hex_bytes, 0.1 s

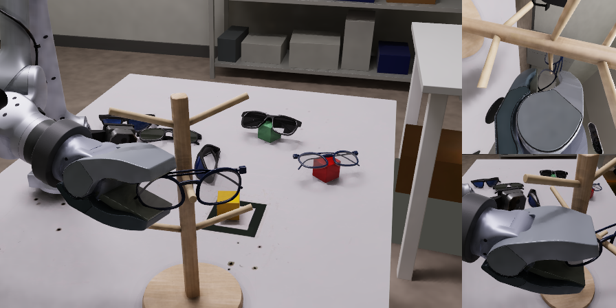R -93 369 570, 86 23 -45, 29 -95 8, 48. Camera 594, 0 48 88, 100 0 0

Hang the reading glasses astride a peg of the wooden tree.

8037F5803800800800A3E
